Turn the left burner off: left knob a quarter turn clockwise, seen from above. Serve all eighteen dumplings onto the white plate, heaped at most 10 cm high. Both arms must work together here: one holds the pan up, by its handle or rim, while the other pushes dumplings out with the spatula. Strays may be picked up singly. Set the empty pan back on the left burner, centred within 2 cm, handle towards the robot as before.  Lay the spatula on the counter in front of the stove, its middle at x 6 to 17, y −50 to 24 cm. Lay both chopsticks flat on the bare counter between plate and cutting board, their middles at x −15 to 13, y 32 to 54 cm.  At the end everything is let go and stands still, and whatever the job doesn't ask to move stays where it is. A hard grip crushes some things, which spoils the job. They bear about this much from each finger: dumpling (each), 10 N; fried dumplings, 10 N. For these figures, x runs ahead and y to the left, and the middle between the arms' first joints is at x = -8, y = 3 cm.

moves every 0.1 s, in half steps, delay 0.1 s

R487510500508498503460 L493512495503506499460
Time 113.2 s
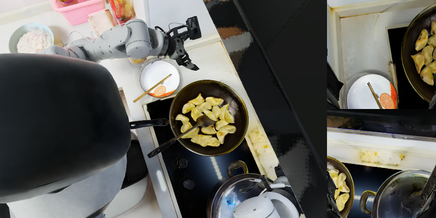C574 R596652248571556542549502413121e518661165 L527680354581555520524499403121e416691358

R475518499514496507460 L486524493506514500460
R446540496526490516460 L466556483513528500460e405482504
R424556494539486520475e426544427 L452576479520538499460e373472499
R412572490541486527486e407550422 L433596478525542502468
R407580486538486531495 L427598478525544502482
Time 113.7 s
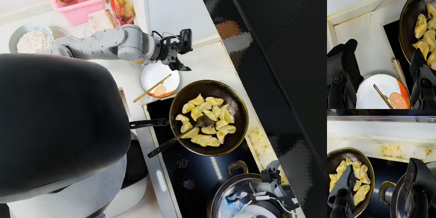C574 R583659250560551561555529422067e509669157 L521690350586550506501511401057e399687358

R407576494534486536500 L419600482528544504495
R405574498528486542500 L412600483530544504500
R413554505517488547500 L405592485528544506500
R419540507507490551500 L402582488527544508500
R421526512501492551500 L407564492524544511500
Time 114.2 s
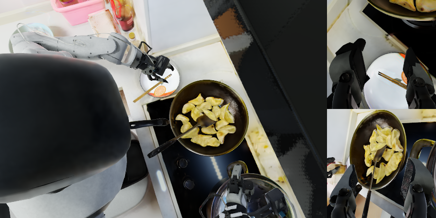C574 R559675251533551579545566439064e491680149 L502711344584551483461536415046e373674353

R420522516498492552500 L412550492521544512500
R412524520499494551500 L429542498522546510500
R408526520499496551500 L439542497521546512500
R408530520502498543500e482504491 L453538500523546513500
R417530517502500537500e474480467 L465534498523548513500e543430575
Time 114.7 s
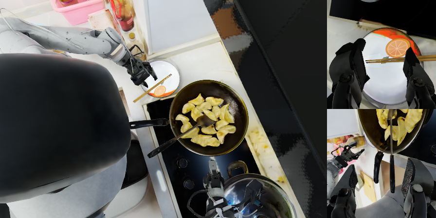C574 R535682255503560580513579441064e492680149 L484722342567563462428545448046e368659358

R423548508493504531500 L474528497521550514500e561424584
R425562503484508526500 L474528495519550518500
R422578498476510525500e496404446 L479524494519548518500
R425586495470512523500 L483520494519548518500
R439584491469516521500 L487516495519550518500
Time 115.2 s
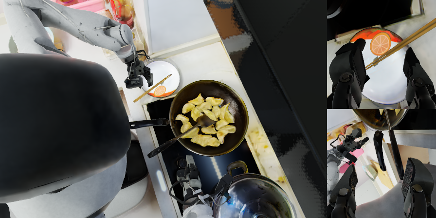C574 R515695258493565575486574434064e489667139 L478729340539578451409540492046e385644375

R448574492472518520500 L489516496519550518500
R463564491472518518500 L491518497522550516500
R472554490475516517500 L489518496523552519500
R484548492476518515500 L487520493520552520500
R485546495474518514500 L491518495520550520500
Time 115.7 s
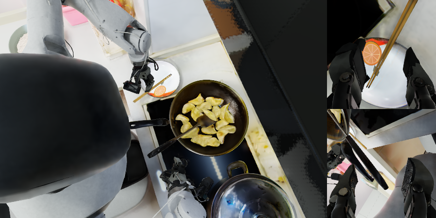C574 R505714255491580559462552423064e495658140 L476733339504590456411523539046e415626383

R489550494471522517500 L491518495519548518500
R498552495470526519500 L493516495517546517500
R507562498466530518500 L495512496512534513500e595468466
R517572500462534516500 L499510497508522507500e571472468
R531584509464536511500e555526573 L497504503505510504500
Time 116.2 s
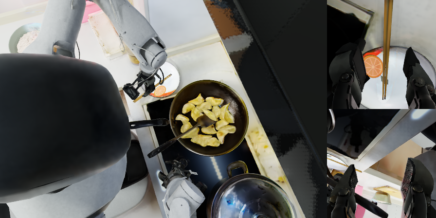C574 R504729251489593535436521426064e505664150 L475736337478594472429505570046e441618378

R542592513465536502500e555522579
R535570510472526501500
R522546510481516500500
R513522507492508499500 Le511492493
R503508503e509494510 Le511492493
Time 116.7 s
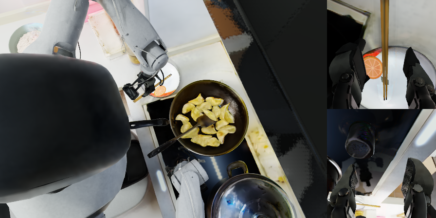C574 R511746252493599515420503440064e514670164 L474737337477594474431503572046e445616376

Re506490502
R505500498
R504500499
hold
hold
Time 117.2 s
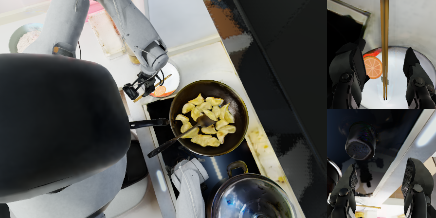C574 R511746252493599514420503441064e515669165 L474737337476594474431503572046e446615376

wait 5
R506506502 L498508499
R509510505 L497514497
R519522511 L490530492
R526530516e515496524 L487544489
R521536512e515496522 L483546488
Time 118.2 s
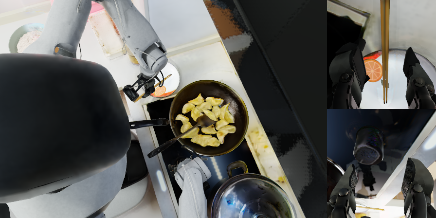C574 R514749254493599515419503441064e516670167 L474741336477594474431503572046e448617376

R522532510 L485542488e526524492
R511530506 L489534490e524518492
R503528503 L489528494
R497520501 L491518495
R498512499 L495508496
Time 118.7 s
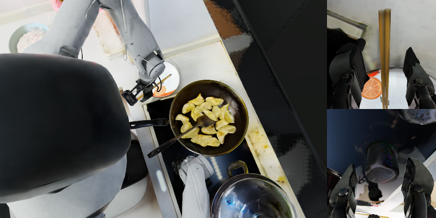C574 R518756256493599514419503441064e517670170 L472750334477594474431503572046e453622374

R498504499500498500494 L499502497499500502494
R496504499500500500494 L499502497500500500494
R496502499500500500487 L499502497500500500487
R496502499499498502487e505494504 L496500499499500502487
R498500499500498500487e505494504 L498500499499500502487
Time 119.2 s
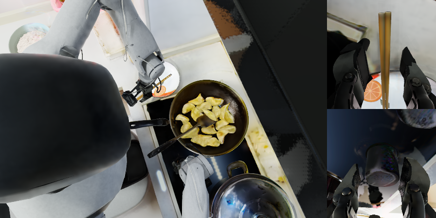C574 R518757256493599514419503441053e517671171 L471750334476594474431503572034e453623374

R502498501498500499487 L499500502500500500487
R502498501500500500487 L500500500500500500487
R502500501500500500494 L500500500500500500487
R502500501500500500494 L500500500500500500490
R502500501500500500494 L500500500500500500492
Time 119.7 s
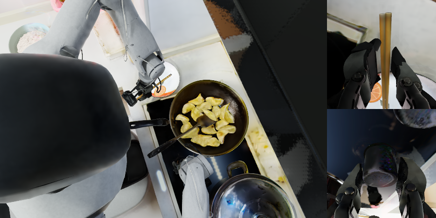C574 R518757255492599514420502441047e518670171 L471750334476594474431502572012e453623374

R502500501500500500504 L500500500500500500493
L500500500500500500495
L500500500500500500495
L500500500500500500504
hold
R502500501500512500500 L500498500
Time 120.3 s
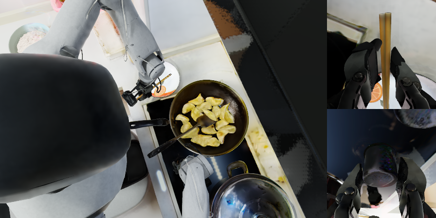C574 R518757255492599514420502441047e518670171 L471750334476594474431502572011e453623374

R502500501500524500500 L502494501
R502498501501542498500 L503476503
R502498501501556498500 L503460503
R502498501500562500500 L507446505
R502500501500564500500 L508440507
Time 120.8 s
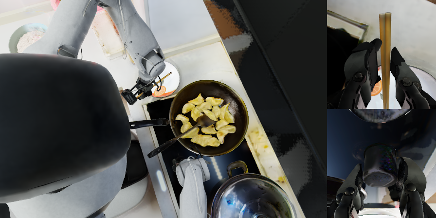C574 R518757256497599515404502472047e516672169 L471745334476593474431502572011e451620375

R502498501501564498500 L509454505e486458493
R500498500501564498500e495506496 L505470504e494470492
R500498500502564501500e496504499 L501486503
R500498500500562500500 L500496500
R500498500500564500500
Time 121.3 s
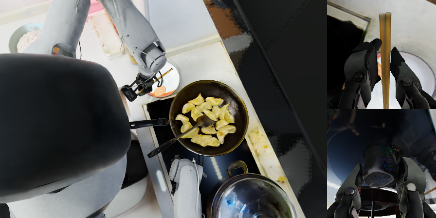C574 R519757256507599514405502531047e514675168 L473737335476594474431503572011e448613374

R499498502501564498500
R499500502501562498500
R499500502500558500500
R499500502502542501500
R499498502502528501500
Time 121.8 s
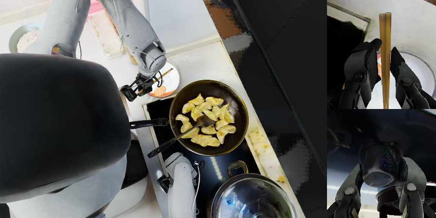C574 R520757256513599508435503576047e512679170 L472737335476594474431502572011e448613374

R499498502500514500500
hold
hold
hold
hold
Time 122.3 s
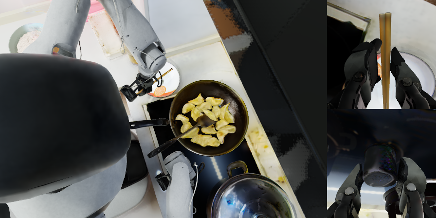C574 R520757256514599506442503582047e508684171 L472737335476594474431502572011e447612374

R499500502502500501522 L484500503501500498490
R499500502502500501522 L468500506
R496502499500498500515 L431502514498504495490
R494502498 L405504521499506491490
R492488497 L384510520501508492490
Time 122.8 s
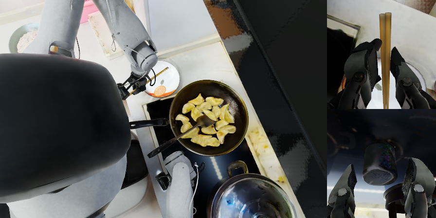C574 R520757257514599507443502582067e508684171 L463737338479594475433505574011e440611376

R493474495 L383512518501512492490
R493458495501496496500 L379514516501512496490
R491450495502494494500 L379518518500512500490e477478494
R492462497505480485528 L378520520499508502490
R499476502509468476527 L372520524503504503490
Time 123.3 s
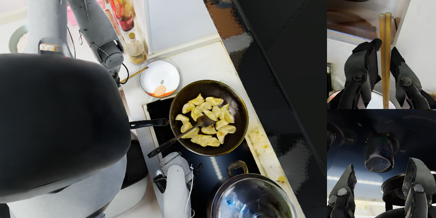C574 R519749256517598508438504579073e508683169 L434741342482596478442508581011e425608379

R494492498506462472517 L378522526506500502490
R493500495506460472500 L384524527507498505490
R493502495503470480500 L414540520507498505490
R494504494500482487500 L443554511503498503490
R496502499500490494500 L473552503
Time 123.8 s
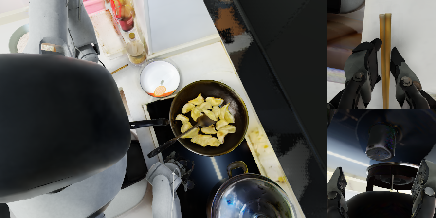C574 R519747257534592521420516558094e505680162 L410749349481597483443503582011e423611380

R497502497 L491542501
L498526499500498500526
L498514499500498500526
L498502499500500500521
L500496500500502500505
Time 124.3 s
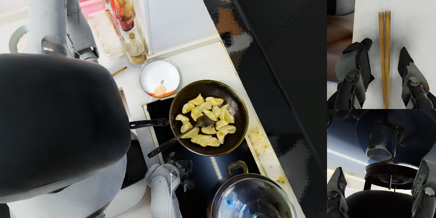C574 R519747256535591522419518556094e505680161 L408756349481597483442503581033e418619383

L502474501
L506454502
L520434492492498499500
L536424481482498498500
L561422467469498493508
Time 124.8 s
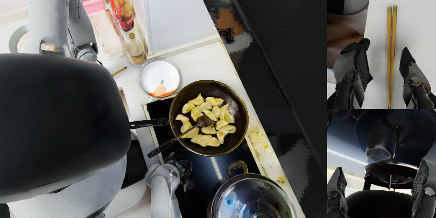C574 R519747256535591522419518556094e505680161 L411746347482596477441508580036e424609379

L578426456461496490508
L588434449461496490505
L594440446463496491500
L596446439471496492500
L598452435477498492500
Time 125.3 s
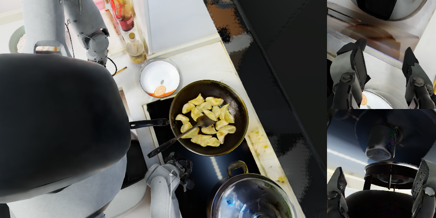C574 R519747256535591522419517556094e505680161 L430728332490583445439538569043e427596372

L598454427481498493500
L599456425487498495500
L598450429491500497500
L595446430491502497500
L591450429493502495500
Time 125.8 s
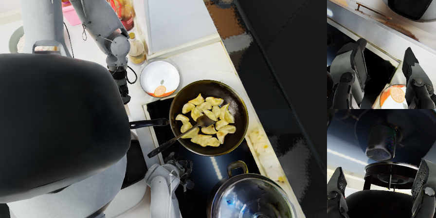C574 R519747256535591522419517556094e505680161 L455716315494575435438548561043e428595371

L588456427495502496500
L586458420492502497500
L587458417489502496500
L585460418484500492500
L585462418480498491500
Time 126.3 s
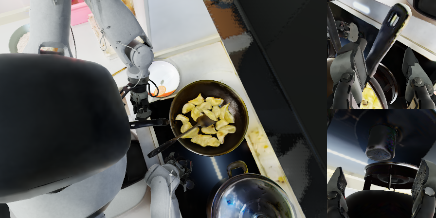C574 R519747256535591522419517556094e505680161 L477704296497570429439555557043e438597370

L578480418479494488500
L575496416479490486500
L546508436486492491500
L528514457492494493500
L512510479
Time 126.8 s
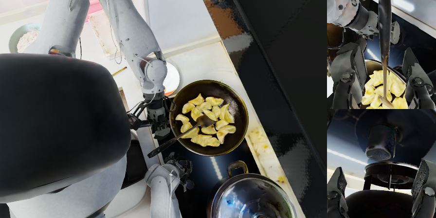C574 R519747256535591522419517556094e505680161 L495701278509558419442569543043e452604368

L503504492
hold
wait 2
L500506494
L500512487
L499524474499502502500
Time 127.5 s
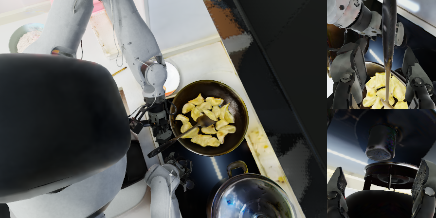C574 R519747256535591522419517556094e505680161 L496703275510557418442570542043e455606367

L500534464499502504500
L499536461
L500534464
L501526473
L501520479
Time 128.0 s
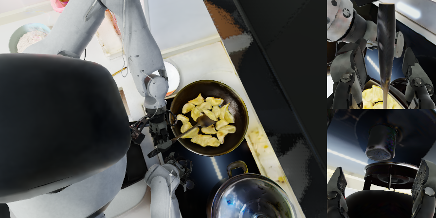C574 R519747256535591522419517556094e505680161 L496710267509557418442569542043e464612363

L502510488
L500504494
L501500498498500499460
L500500500498500499460
L500500500500500500470
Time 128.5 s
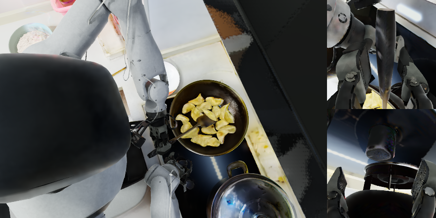C574 R519747256535591522419517556094e505680161 L497712265509556418442570542026e467614361

L499502502500500500479
L499502502500500500479
L499500502500500500479
hold
L500498500498498499490
L502490501489496496490
L504482501480492491490
L504476501472488488490
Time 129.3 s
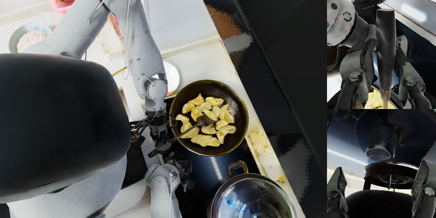C574 R519747256535591522419517556094e505680161 L497711265512551415443574536021e465616363

L504474501467486486490
L501474503465486485490
L501474503466488488490
L503472503466488488490
L505472504467486486490e498538506
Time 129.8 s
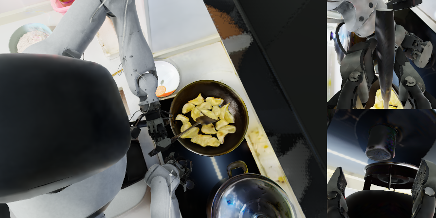C574 R519747256535591522419517556094e505680161 L498703266527522406451587506021e459626371

L504480501474488489490e507528498
L498490499483494494490
L499494497491498497490
hold
L501498498498500499514
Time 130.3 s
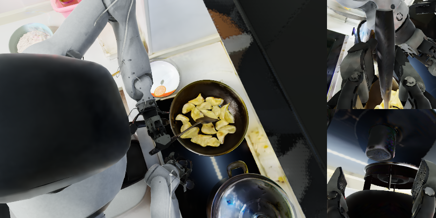C574 R519747256535591522419517556094e505680161 L499699266535504406458590488021e459632372

L500498500498500499506
hold
hold
hold
hold
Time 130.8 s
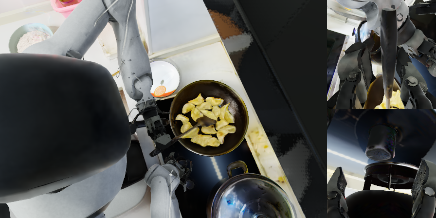C574 R519747256535591522419517556094e505680161 L499699266535503406458590487027e459633372

hold
hold
hold
L500500500500500500473
L500500500500500500473
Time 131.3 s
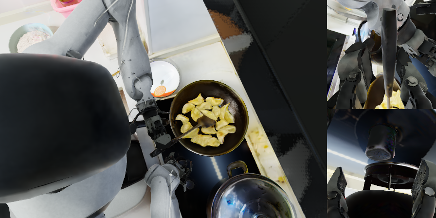C574 R519747256535591522419517556094e505680161 L499699266535503406458590487022e459633372

L500500500500500500484
L500500500500500500484
L500500500500500500484
L501490509497502501490
L501480520492502504490
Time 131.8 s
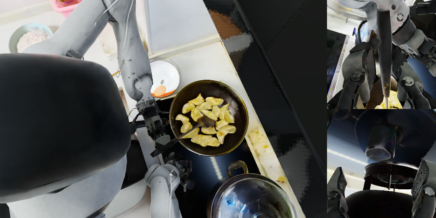C574 R519747256535591522419517556094e505680161 L499699266534502406458590487016e458633372

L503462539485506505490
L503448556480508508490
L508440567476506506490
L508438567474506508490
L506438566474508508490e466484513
